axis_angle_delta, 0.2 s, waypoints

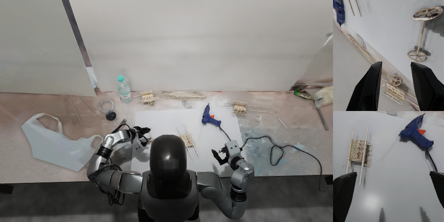R 180 -245 165, 75 34 -57, 39 -92 -3, 82. L 284 114 97, 43 -58 -70, -13 72 -68, 32. Camera -116 26 1069, 47 -1 -88, 1 -100 2

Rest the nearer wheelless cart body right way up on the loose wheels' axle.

right position: 0.2 1.8 -1.6; rotation: -0.76 0.22 0.61 0.9; gripper: 7.7
left position: 1.0 -0.7 1.1; rotation: -0.83 -0.46 -0.32 9.1; gripper: 4.1
